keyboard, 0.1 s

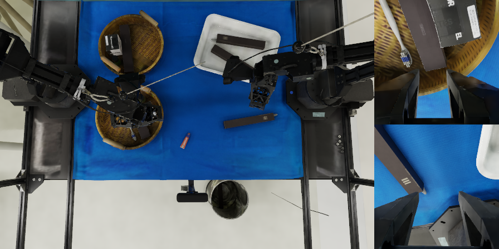R 246 829 209, 16 98 -7, 30 2 95, 38. L -151 849 116, -2 100 1, 99 2 14, 25. Camera 958, 1 99 12, 100 -1 0

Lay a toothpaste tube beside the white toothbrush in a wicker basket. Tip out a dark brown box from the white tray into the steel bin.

R> a1 f2 w15 i1 j2 L> d13 s4 e3
